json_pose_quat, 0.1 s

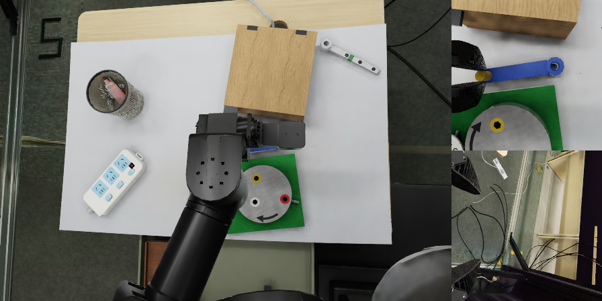R 486 -335 195, 79 22 -57, 27 -96 0, 92. L 240 315 41, 0 -1 -100, -100 0 0, 15. Camera 147 216 865, 10 17 -98, 3 -99 -17
{"right": {"position": [0.486, -0.335, 0.195], "rotation": [0.064, -0.878, -0.121, -0.459], "gripper": 0.092}, "left": {"position": [0.240, 0.315, 0.041], "rotation": [0.004, 0.706, -0.708, 0.006], "gripper": 0.015}}

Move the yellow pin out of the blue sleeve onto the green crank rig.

{"left": {"position": [0.226, 0.346, 0.043], "rotation": [0.001, 0.707, -0.707, 0.002], "gripper": 0.000}}
